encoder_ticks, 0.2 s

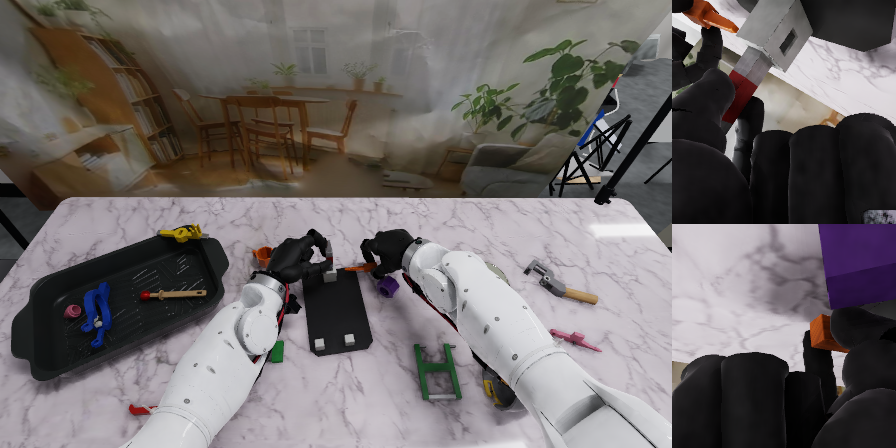R joints -58 -72 51 -53 -62 -13 4, 587 -92 33, -7 51 -86, -99 -11 1, 13, tips -12 -137 183, 2 -159 189, -24 -135 99, -2 -129 88, 10 -129 84. L joints 70 -91 -74 -49 55 -17 16, 578 2 79, 20 -95 -24, 98 21 -2, 12, tips -8 146 194, 3 158 182, -23 135 90, -9 132 79, 7 126 76. Camera 96 -11 705, 68 0 -73, 0 -100 1
1392,1227,2630,1445,1346,1895,2098,13,-12,-137,183,2,-159,189,-24,-135,99,-2,-129,88,10,-129,84,2844,1011,1202,1491,2670,1852,2225,12,-8,146,194,3,158,182,-23,135,90,-9,132,79,7,126,76

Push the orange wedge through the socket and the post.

1405,1211,2624,1479,1339,1889,2079,0,-13,-137,183,2,-159,189,-24,-135,99,-2,-129,88,10,-129,84,2844,1011,1202,1491,2670,1852,2225,0,-8,146,194,2,159,182,-23,135,90,-9,132,79,7,126,76
